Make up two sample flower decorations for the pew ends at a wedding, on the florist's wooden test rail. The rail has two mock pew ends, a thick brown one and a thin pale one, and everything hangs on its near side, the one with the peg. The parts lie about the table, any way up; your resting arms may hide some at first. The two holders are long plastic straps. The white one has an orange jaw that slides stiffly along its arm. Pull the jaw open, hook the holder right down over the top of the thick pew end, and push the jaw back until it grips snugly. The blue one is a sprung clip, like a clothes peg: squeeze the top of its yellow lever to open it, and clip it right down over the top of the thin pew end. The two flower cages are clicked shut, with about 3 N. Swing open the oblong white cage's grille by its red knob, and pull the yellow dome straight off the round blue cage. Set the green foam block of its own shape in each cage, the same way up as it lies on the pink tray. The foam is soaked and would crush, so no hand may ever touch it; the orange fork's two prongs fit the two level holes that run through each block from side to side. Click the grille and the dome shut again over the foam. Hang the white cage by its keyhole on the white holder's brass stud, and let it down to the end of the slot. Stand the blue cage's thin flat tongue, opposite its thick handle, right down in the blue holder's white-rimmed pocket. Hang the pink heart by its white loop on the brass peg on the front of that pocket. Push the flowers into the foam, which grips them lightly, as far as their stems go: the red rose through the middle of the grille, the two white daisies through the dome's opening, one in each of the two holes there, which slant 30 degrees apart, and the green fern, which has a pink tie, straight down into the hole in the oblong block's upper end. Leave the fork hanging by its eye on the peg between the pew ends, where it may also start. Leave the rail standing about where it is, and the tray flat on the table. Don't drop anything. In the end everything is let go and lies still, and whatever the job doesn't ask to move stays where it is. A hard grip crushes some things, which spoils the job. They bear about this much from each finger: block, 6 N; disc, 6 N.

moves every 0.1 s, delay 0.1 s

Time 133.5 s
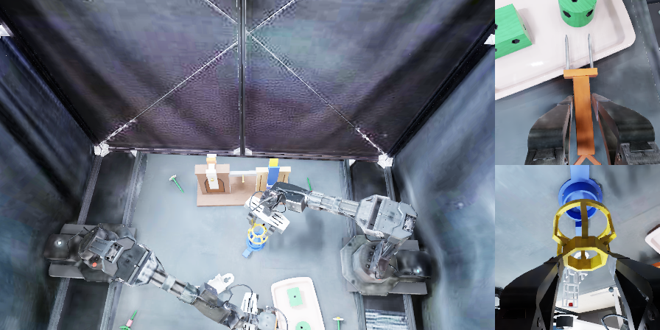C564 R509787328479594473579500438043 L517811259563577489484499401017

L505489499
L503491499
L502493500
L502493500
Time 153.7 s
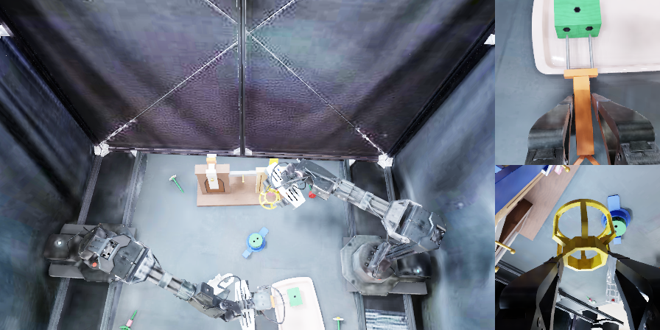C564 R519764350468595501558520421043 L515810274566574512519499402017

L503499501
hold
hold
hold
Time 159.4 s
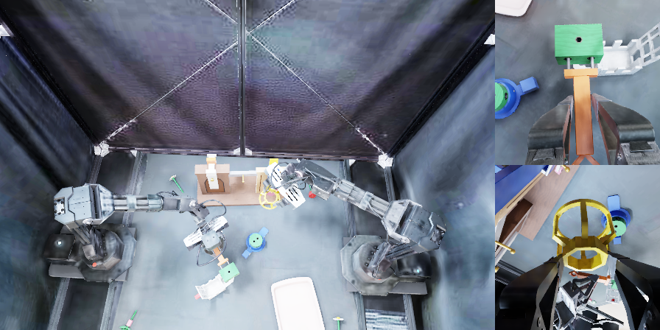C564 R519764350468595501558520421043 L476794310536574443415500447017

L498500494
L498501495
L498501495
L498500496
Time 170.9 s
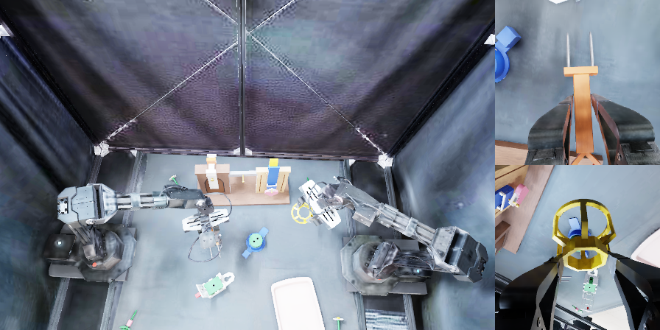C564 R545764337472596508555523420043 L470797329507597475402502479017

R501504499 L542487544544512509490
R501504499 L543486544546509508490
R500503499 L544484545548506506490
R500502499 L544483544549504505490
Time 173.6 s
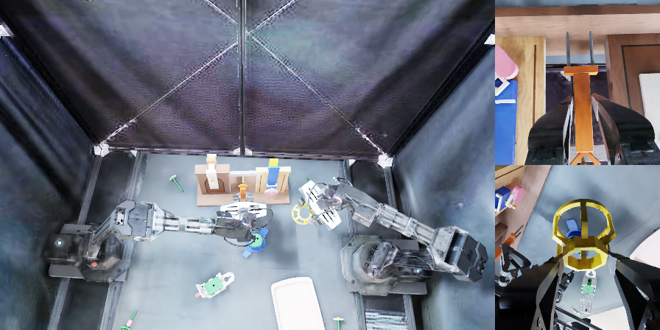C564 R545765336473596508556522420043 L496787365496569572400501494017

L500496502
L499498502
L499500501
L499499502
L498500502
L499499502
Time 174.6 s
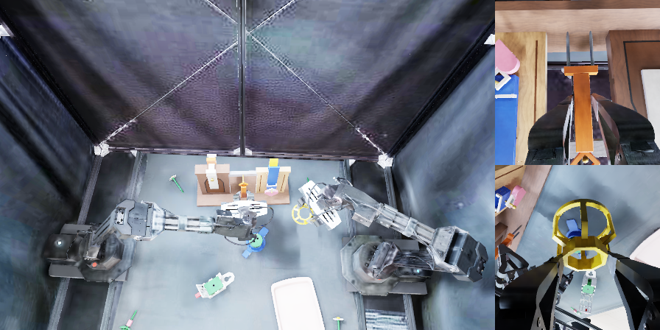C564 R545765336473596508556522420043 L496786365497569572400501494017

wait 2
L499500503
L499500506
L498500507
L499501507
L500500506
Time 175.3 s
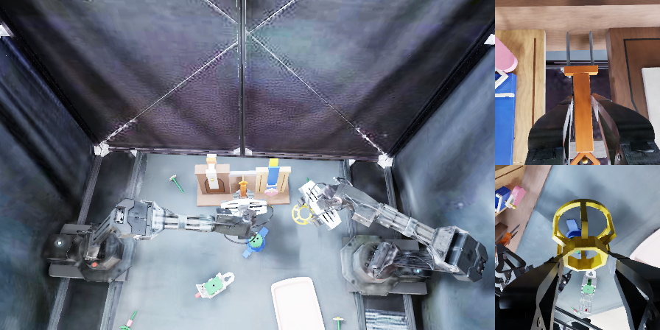C564 R545765336473596508556522420043 L496786367496569572400501494017

L500501505
L500501505
L500501506
L500501507
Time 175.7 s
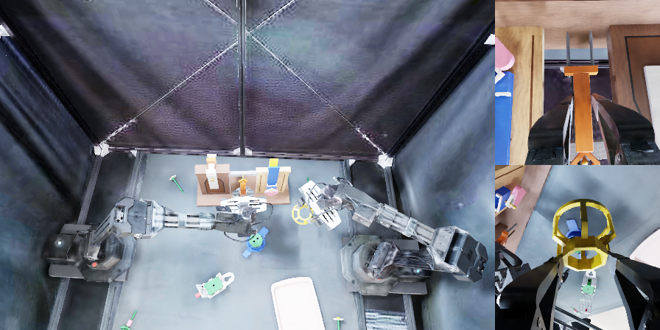C564 R545765336473596508556522420043 L496786368496570572400501494017

L500501508
L500502508
L500505504
L501507502
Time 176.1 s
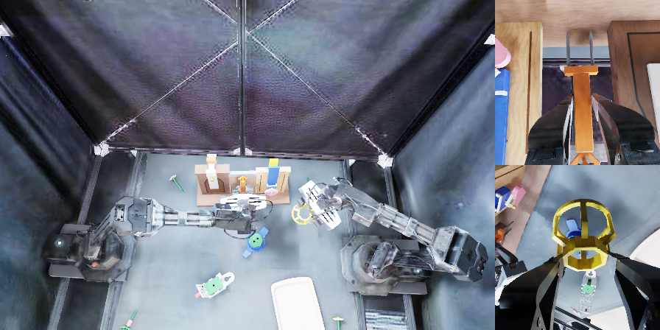C564 R545765336473596508556522420043 L496786371496570572400501494017

L501508500
L500508500
L499508500
L499508500
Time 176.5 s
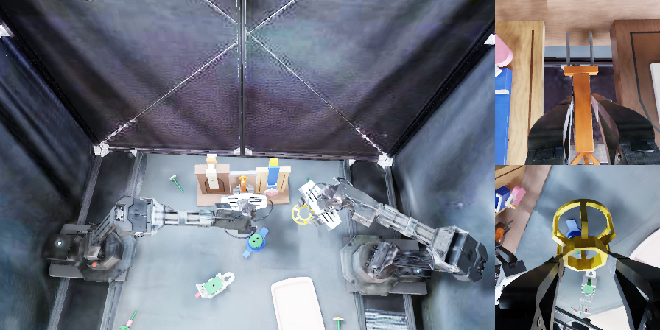C564 R545765336473596508556522420043 L496786371497569572400502495017

L499508500
L499508500
L499507500
L499505500
L499504500
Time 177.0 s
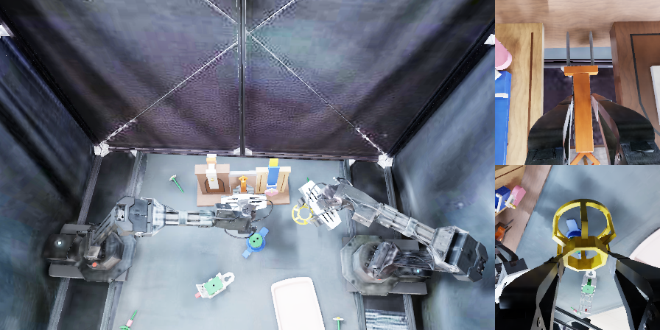C564 R545765336473596508556522420043 L496787371497569572400501494017

L500502500
hold
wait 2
L500500500500500500520
L500500500500500500520
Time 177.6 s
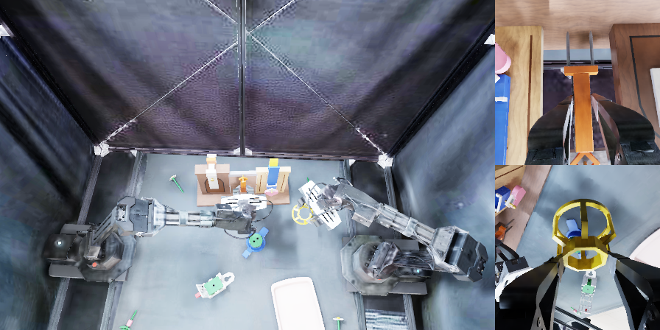C564 R545765336473596508556522420043 L496788371496569572400501494018

L500500500500500500516
hold
hold
hold
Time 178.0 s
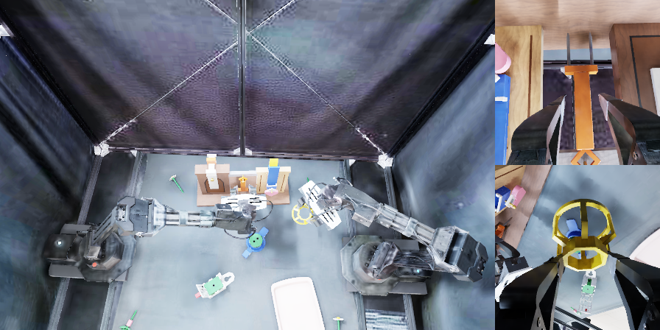C564 R545765336473596508556522420043 L496788371497569572400501495035

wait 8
L503484488501500498515
L505467476501501496515
L501462464501499492508
L498459455501498488500
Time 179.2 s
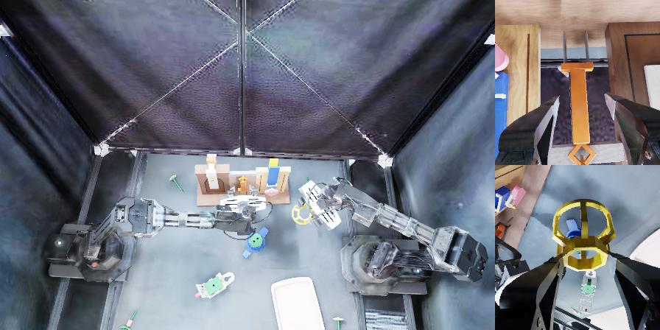C564 R545765336473596508556522420043 L495785368496569573400501493049

L487467446501493481500
L478472442502488474500
L476480443502485469500
L477487447503484467500
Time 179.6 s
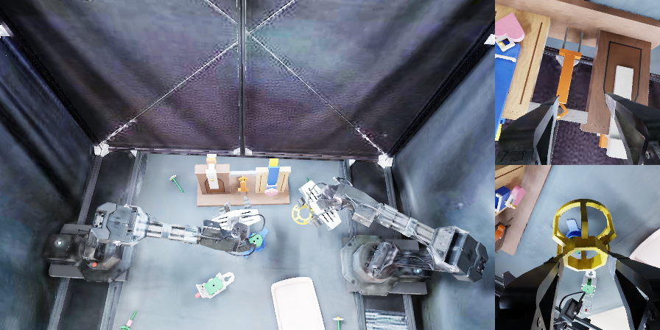C564 R545765336473596508556522420043 L490775351504568574406527481050

L477495451502483464500
L477497453501483462500
L478499451499484461500
L478499451498485461500
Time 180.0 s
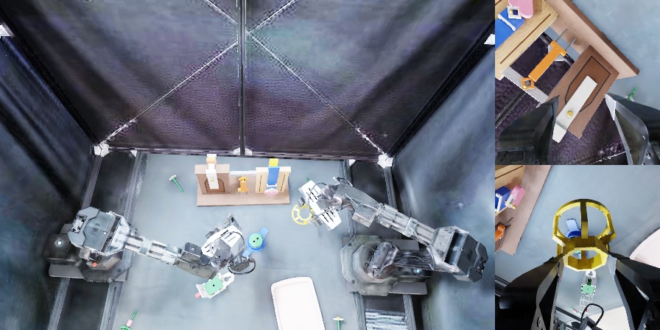C564 R545765336473596508556522420043 L481775335516563576435565460050

L478500452496487460500
L478500452494489459500
L478500452491490458500
L478501452489491459500
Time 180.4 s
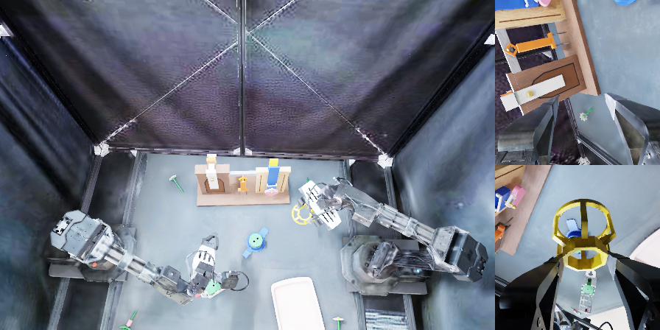C564 R545765336473596508556522420043 L474776321530557577478582448050

L478502452486493459500
L478501452484494460500
L478502452481496461500
L477502452479497461500
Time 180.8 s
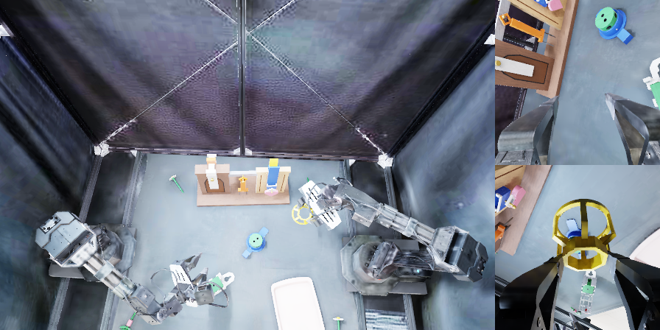C564 R545765336473596508556522420043 L466777304549551571527568432050

L477507452478498465500
L476512452479500469500
L475521449481503475500
L473529447484506479500
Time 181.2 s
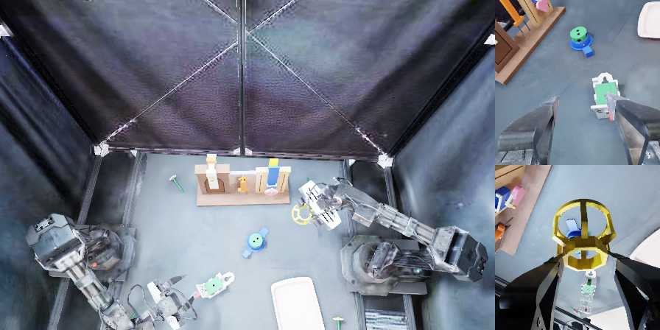C564 R545765336473596508556522420043 L456780285569543557555519419050

L487529466491506487500
L502525488497504494500
L507516503
L504509505
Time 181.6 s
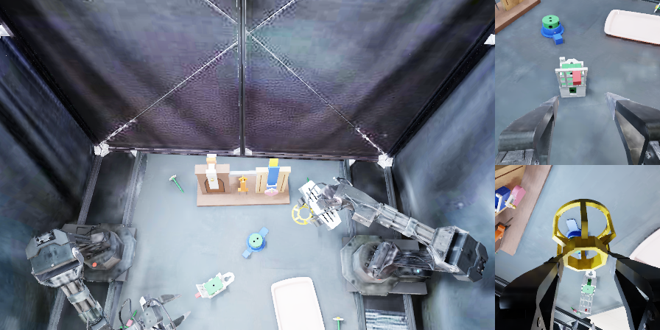C564 R545765336473596508556522420043 L453788273579539547552498415050

L500504504
L499503503
L499503503
L499503503
L499502502
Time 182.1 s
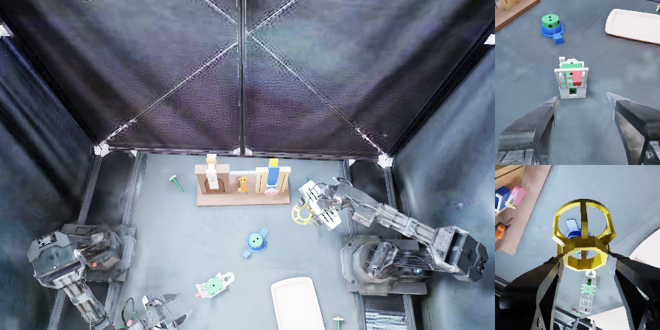C564 R545765336473596508556522420043 L453789274579539548552499415050

L499501502
hold
hold
hold
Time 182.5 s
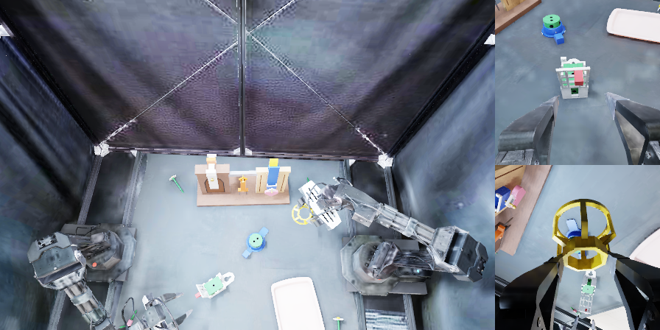C564 R545765336473596508556522420043 L453790274579539548552500415050

hold
L506502505499500500478
L511504509499500500478
L513505511499500500488
L512504510
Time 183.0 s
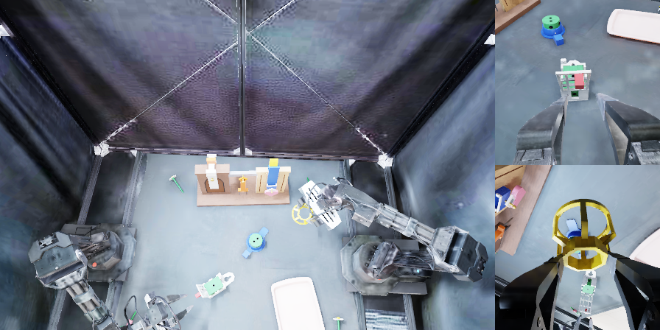C564 R545765336473596508556522420043 L455790275579539548552500415030

L508503507
L506503505
L506504505
L507504505
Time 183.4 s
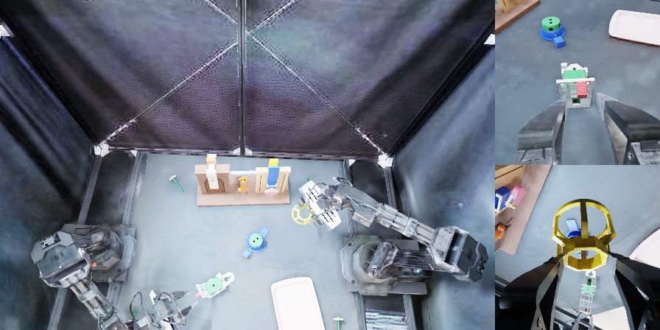C564 R545765336473596508556522420043 L458791278579539548552499414029

L507505505
L507504505
L504503504
L502501502
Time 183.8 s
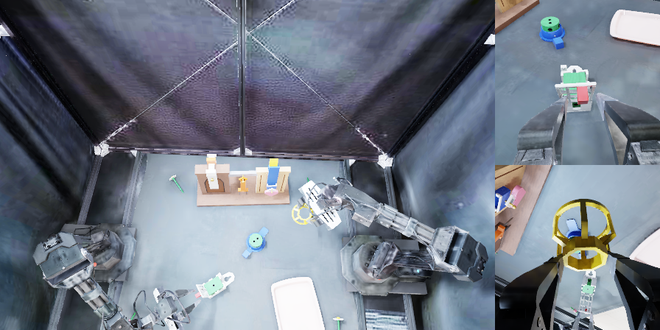C564 R545765336473596508556522420043 L460793280579539548552499415029

hold
hold
hold
L500501501500500500479
L501501501500500500479
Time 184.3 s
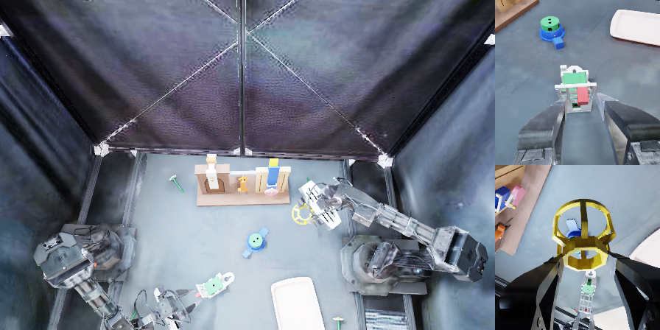C564 R545765336473596508556522420043 L461793280579539548552499414024

L501500501500500500490
L500500500
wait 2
L507494503491500510500
L514489506483500520500
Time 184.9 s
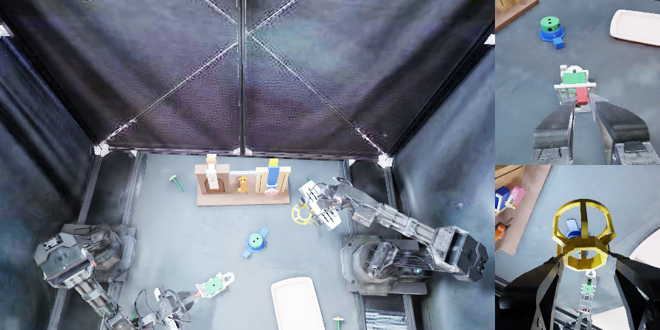C564 R545765336473596508556522420043 L461793280579539547552499414011

L519488508477499526500
L520489509475498527500
L521492506475499528500
L521496506475499528500
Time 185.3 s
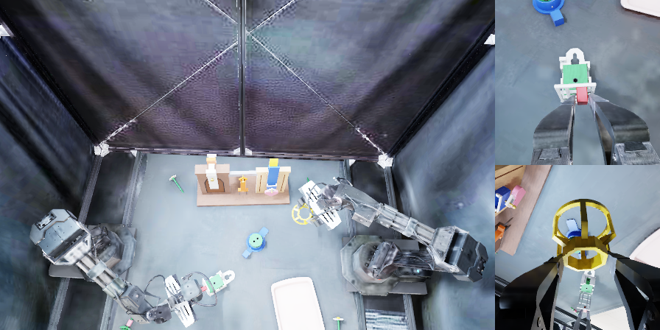C564 R545765336473596508556522420043 L466792285557574536552502414011

L521499505475498527500
L521500504475497527500
L520503503476498528500
L519505503476498528500
